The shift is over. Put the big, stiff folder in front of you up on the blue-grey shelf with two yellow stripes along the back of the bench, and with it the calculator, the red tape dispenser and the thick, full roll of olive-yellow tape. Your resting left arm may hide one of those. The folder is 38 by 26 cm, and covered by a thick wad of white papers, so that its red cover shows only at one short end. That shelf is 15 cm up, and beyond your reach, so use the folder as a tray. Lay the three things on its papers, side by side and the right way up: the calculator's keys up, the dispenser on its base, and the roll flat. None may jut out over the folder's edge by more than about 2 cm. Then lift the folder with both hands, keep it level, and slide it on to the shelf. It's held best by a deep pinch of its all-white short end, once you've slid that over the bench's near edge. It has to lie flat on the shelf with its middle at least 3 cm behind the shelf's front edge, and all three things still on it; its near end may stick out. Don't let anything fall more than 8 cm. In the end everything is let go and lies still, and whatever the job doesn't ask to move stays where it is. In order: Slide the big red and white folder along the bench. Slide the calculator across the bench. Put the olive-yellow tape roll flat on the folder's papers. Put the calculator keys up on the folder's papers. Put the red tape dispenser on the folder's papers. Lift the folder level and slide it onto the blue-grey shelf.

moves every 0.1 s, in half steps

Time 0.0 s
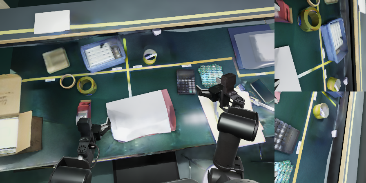C572 R588691321470558576593499537107e592687207 L454694278503560580600500497107e451686163

R494506490500504500460 L503506507496500501460
R487512478499508498460 L505514515492502500460
R470524452496518499460 L514526536485504501460
R458532435496524499460 L519536550481506502460
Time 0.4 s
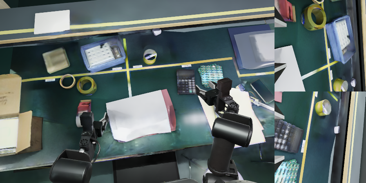C572 R585694315480560578596497527061e587688201 L456699282504567574600500495060e449688173

R444540421496528501460e431502406 L525538559479508501464e424496614
R445542419496530501469e467490394 L513544558474506504477e405480618
R446544416493528503484 L507550565468506505491e416474631
R450544413491528502494 L510554574466506506500e437468641
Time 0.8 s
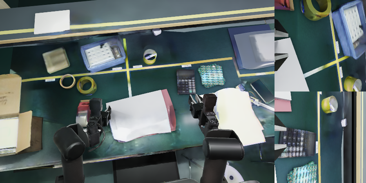C572 R575701300496561579600498506025e580687183 L460708292506578562600500490031e439686192

R451546409487522503500e512472412 L512554575468506507500e463466633
R446550405481516504500e511474427 L517548568472508504500
R451548411473504502500 L519544560475508502500
R449542418469496501500 L521544558475506502500e499456600
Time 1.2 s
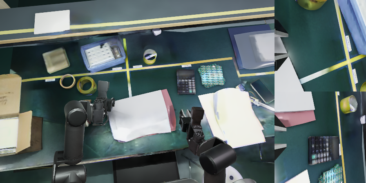C572 R564711282501573568600500498024e581684172 L464718305507589544599500485031e436679215

R450538423463490500500 L520542556474506504500
R450540423457482498500 L516542555474508504500
R460542425454478495500 L517528543483506502500
R454544422448474494500e737466631 L508514528489504504500e493458550
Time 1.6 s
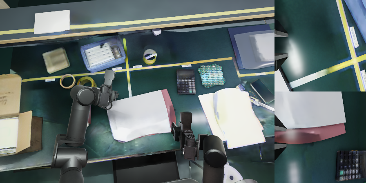C572 R553717268495587549600502506024e585684180 L468726314507595530598499481031e437671231

R451546417444468493500e825412710 L505506513e480468526
R473570385431466480500e791374758 L493502504
R509580381435476471500e686382717 L494502499
R538574406450486468500e603406657
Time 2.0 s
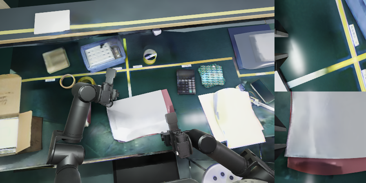C572 R542723254490598520597505523024e621673209 L468726315506596528598499481031e435667234

R537542457476492478500e539450579 Le481488502
R512510494496496493500 Le481488502
L494502501
L502500500
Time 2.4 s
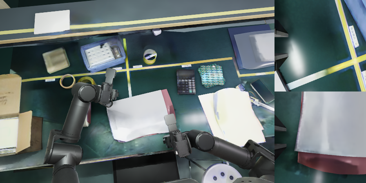C572 R545727251496599513597500525024e626668218 L467726315505596529598500481031e433666234

hold
hold
hold
hold
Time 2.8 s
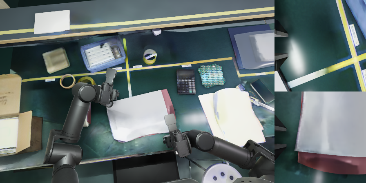C572 R545727251496599513597500525024e626668218 L468726315506596528598500481031e433666234

hold
hold
R500508498 L500508502
R500518498 L500518500
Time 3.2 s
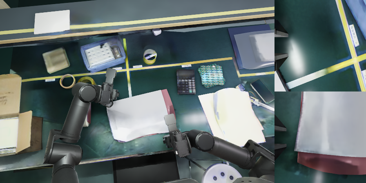C572 R545728251496599513597500525024e626668218 L468727315506596529598500481031e433666234

R500532498 L500532498
R500542498e502496511 L500544498e484494496
R501536496e503492513 L499540496e484490498
R504524501 L495526497
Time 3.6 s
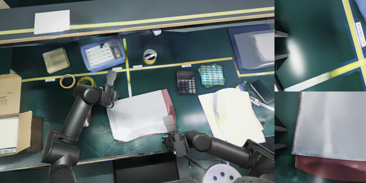C572 R545735251496599513597501525024e626668219 L468734315506596528598499481031e431665234

R500512508 L502512490
R496504518 L506504483
R497500520 L504502474500498500500
R501500521500498500500e502488527 L500500471500496500500
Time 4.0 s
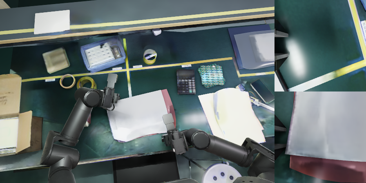C572 R545736253496599513597501525024e625668221 L468735311505596529598500482031e430667231

R509500516500492500500e510478529 L494502464498490500500e476508472
R517498514500490498500 L490502457496488499500e473508465
R525498514500488498500 L486506437494486501500
R529500515498484500500 L487508425492480498500
